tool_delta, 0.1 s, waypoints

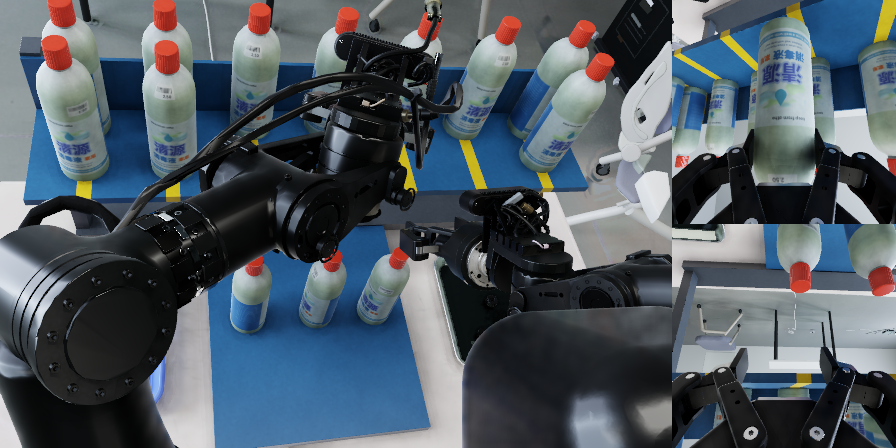R 260 683 483, -16 67 73, -98 0 -21, 73. L 129 506 512, 19 59 78, -97 0 23, 57. Camera 994, 14 82 56, 99 -17 0

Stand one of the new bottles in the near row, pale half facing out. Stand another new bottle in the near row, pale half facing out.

R510505503501501501499 L500509508500500501487
